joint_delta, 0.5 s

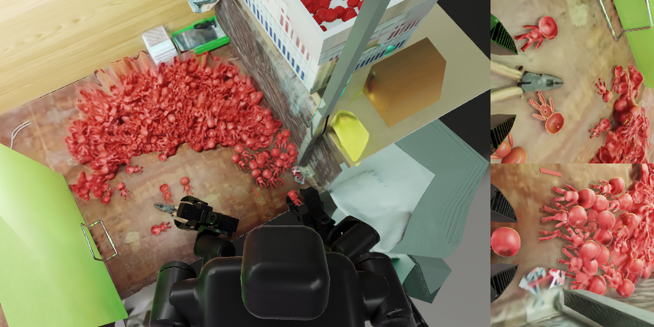R joints 26 -25 12 -152 -25 70 -12, 310 -123 46, 64 29 -72, 42 -91 0, 47. L joints 27 1 -16 -130 33 7 89, 275 300 41, 29 71 -64, 94 -32 8, 68. Camera 66 59 1220, 31 0 -95, -4 -100 -1

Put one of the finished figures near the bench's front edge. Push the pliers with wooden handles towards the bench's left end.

R482494532565519448506495 L474519520550528514505491
